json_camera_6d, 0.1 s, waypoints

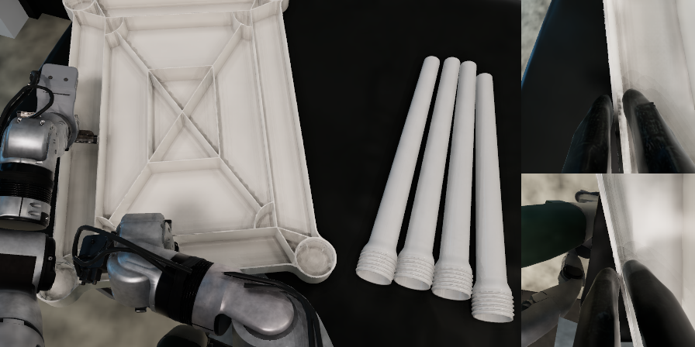R -137 143 665, -8 42 90, -5 -91 42, 4. L -309 -81 771, -20 -20 96, 97 5 22, 7. Camera 714, 0 -42 -91
{"right": {"position": [-0.137, 0.143, 0.665], "rotation": [-0.996, 0.010, -0.092, -0.048, -0.906, 0.420], "gripper": 0.004}, "left": {"position": [-0.309, -0.081, 0.771], "rotation": [0.094, -0.979, -0.183, 0.975, 0.053, 0.217], "gripper": 0.007}}

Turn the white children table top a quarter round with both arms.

{"right": {"position": [-0.136, 0.143, 0.658], "rotation": [-0.987, -0.117, -0.114, 0.061, -0.911, 0.409], "gripper": 0.000}, "left": {"position": [-0.268, -0.100, 0.774], "rotation": [0.176, -0.953, -0.247, 0.978, 0.140, 0.157], "gripper": 0.000}}
